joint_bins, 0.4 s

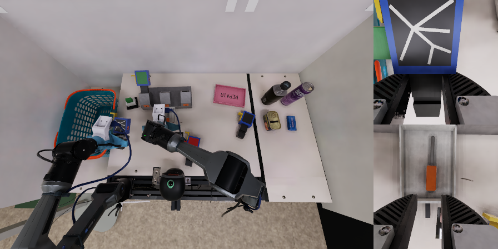R joints 60 121 -99 -19 63 67, 288 84 60, 35 1 -94, 4 -100 1, 30. L joints 2 60 -37 -5 51 14, 224 288 95, 35 -4 -94, -14 -99 -1, 36. Camera 111 -27 698, 28 1 -96, 1 -100 -1

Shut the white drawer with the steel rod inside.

136 125 145 122 117 143 81 128 128 128 128 128 128 0
